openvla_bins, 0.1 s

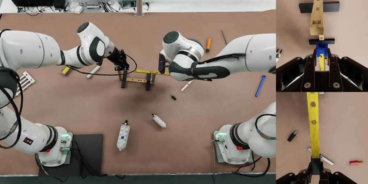R 252 -106 1000, 32 36 88, 10 -93 35, 18. L -67 -152 990, 49 37 79, 15 -93 34, 24. Camera 1055, 0 -34 -94

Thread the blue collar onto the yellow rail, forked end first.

128 128 128 128 128 128 1 128 129 131 128 128 127 0
